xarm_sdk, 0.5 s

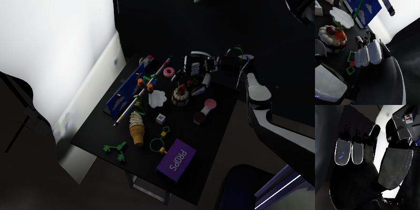R 495 -414 233, 16 46 -87, -95 30 -1, 18, tips 36 93 69, 38 50 74, 22 74 7, 37 72 -7, 50 71 -23. L 408 -132 63, 27 82 -50, 95 -31 0, 76, tips 21 -122 80, 20 -20 83, 19 -76 9, 34 -74 0, 49 -77 -18. Camera 273 443 832, 21 -50 -84, -92 -40 0
right.set_servo_cartesian([494.7, -414.4, 233.1, -179.4, 29.3, -107.4])
right.set_gripper_position(161)
right.move_thumb(35.9, 92.7, 69.4)
right.move_index(38.0, 49.7, 74.2)
right.move_middle(21.9, 74.3, 6.7)
right.move_ring(37.5, 72.2, -6.6)
right.move_little(49.5, 71.5, -22.5)
left.set_servo_cartesian([407.9, -132.2, 62.6, 179.7, -59.7, 72.4])
left.set_gripper_position(684)
left.move_thumb(20.7, -121.9, 80.4)
left.move_index(20.3, -20.4, 83.2)
left.move_middle(19.0, -75.8, 9.0)
left.move_ring(34.4, -74.3, 0.2)
left.move_little(48.8, -77.3, -18.2)

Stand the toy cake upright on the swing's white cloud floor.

right.set_servo_cartesian([494.6, -414.5, 232.9, -179.4, 29.3, -107.4])
right.set_gripper_position(192)
right.move_thumb(35.9, 92.1, 69.2)
right.move_index(38.0, 50.3, 74.0)
left.set_servo_cartesian([407.2, -113.1, 44.9, 180.4, -60.1, 72.6])
left.set_gripper_position(734)
left.move_thumb(20.7, -121.5, 80.4)
left.move_index(20.4, -21.0, 83.2)
left.move_little(48.8, -77.3, -18.3)
